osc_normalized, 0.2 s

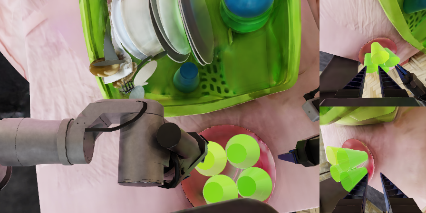R 177 -296 78, 11 48 -87, 12 -88 -46, 36. L 192 -75 149, -13 -30 -94, 55 -81 19, 37. Camera 182 1 974, 18 -4 -98, -21 -98 0

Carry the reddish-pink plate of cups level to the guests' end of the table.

[0.000, 0.000, 0.000, 0.000, 0.000, 0.000, 0.29, -0.091, 0.133, -0.005, -0.119, -0.103, -0.161, 0.31]
